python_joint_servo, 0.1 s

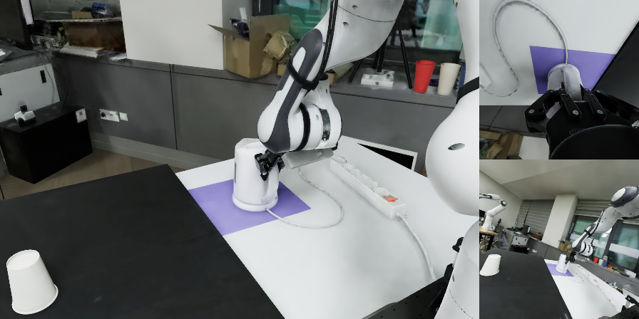R joints -21 39 10 -123 -3 185 -14, 639 -100 128, 41 1 -91, -2 100 1, 34. Camera -142 438 650, 78 -44 -45, -49 -87 0
arm.servo_j([-0.363, 0.688, 0.181, -2.154, -0.045, 3.230, -0.237])
arm.gripper.move(0.034)

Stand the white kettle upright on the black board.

arm.servo_j([-0.361, 0.683, 0.182, -2.152, -0.044, 3.224, -0.236])
arm.gripper.move(0.000)
